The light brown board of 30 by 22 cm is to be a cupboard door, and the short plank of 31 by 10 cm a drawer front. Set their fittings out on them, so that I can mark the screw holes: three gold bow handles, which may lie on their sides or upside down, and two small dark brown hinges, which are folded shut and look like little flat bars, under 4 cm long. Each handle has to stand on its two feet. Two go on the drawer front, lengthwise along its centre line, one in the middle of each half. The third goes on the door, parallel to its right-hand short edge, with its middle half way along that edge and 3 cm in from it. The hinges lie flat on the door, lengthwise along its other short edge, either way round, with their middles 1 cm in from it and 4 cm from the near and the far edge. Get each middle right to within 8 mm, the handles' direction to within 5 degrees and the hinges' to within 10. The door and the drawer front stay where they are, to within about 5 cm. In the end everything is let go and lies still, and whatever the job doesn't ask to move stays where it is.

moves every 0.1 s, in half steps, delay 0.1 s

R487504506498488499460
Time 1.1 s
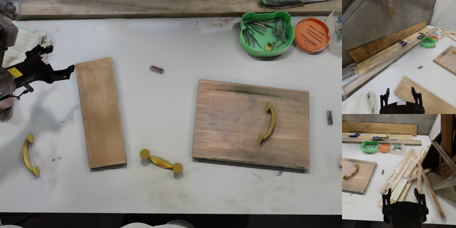C575 R632678267498559581600498504071e582652155 L427681338554559560573502432070e403662223

R474508511493478498460
R463514515491468496466
R457516518491464496485
R456516521490462494495
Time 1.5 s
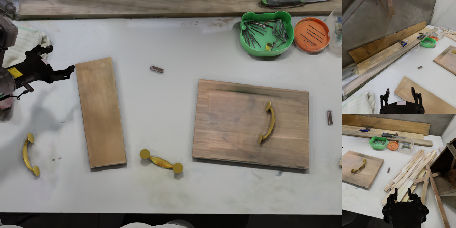C575 R625680270485562577598497521029e587648156 L427681338554559560573502432070e403662223

R454514521490462494500
R452516522490462494500
R452516522492462492500e563446526
R452514522492462492500e564440530
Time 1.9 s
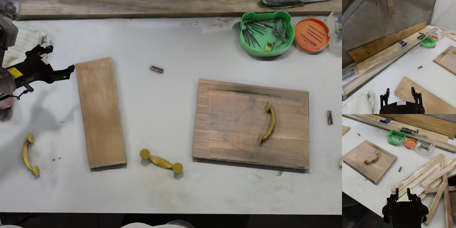C575 R616682273470567568590496544026e597643159 L427681338554559560573502432070e403662223

R452518520491460490500
R450516522493460491500
R451512524493462491500
R453512524493462490500e547454557
